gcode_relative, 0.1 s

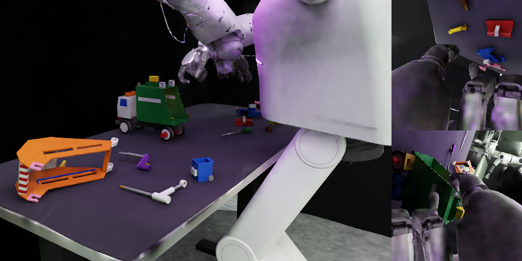R 484 -113 183, -49 68 -54, -81 -15 56, 26, tips -39 -78 199, -35 -109 197, -18 -75 99, 1 -78 91, 19 -87 80. L 315 -177 181, -23 -42 -88, 85 -53 2, 26, tips -43 78 196, -41 112 196, -17 75 101, 3 76 93, 21 82 84. Camera -227 922 338, 54 -80 -26, -83 -56 0

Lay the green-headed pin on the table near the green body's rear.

T1 G91 G1 X0.0 Y0.0 Z0.0 A0.0 B0.0 C0.0 S27.7
T2 G91 G1 X-0.1 Y0.2 Z-5.6 A0.0 B0.0 C0.0 S28.6
